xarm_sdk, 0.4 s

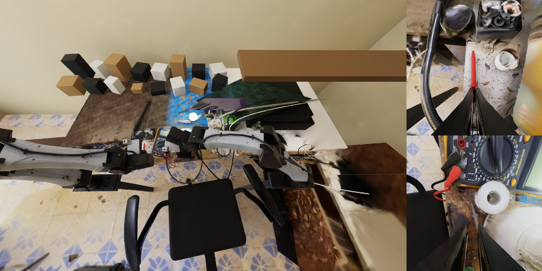R 148 81 47, 11 41 -90, 99 1 12, 19. L 142 290 20, 55 11 -83, 19 -98 0, 7. Camera -68 -34 657, 45 -2 -89, -1 -100 1
right.set_servo_cartesian([148.3, 80.6, 46.7, 172.2, -24.0, 93.8])
right.set_gripper_position(166)
left.set_servo_cartesian([142.5, 290.5, 20.3, -179.9, -34.3, 10.7])
left.set_gripper_position(58)

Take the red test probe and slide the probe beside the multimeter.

right.set_servo_cartesian([153.1, 73.9, 26.2, 172.8, -22.5, 94.0])
right.set_gripper_position(158)
left.set_servo_cartesian([142.6, 291.3, 20.1, -179.9, -34.4, 10.8])
left.set_gripper_position(0)
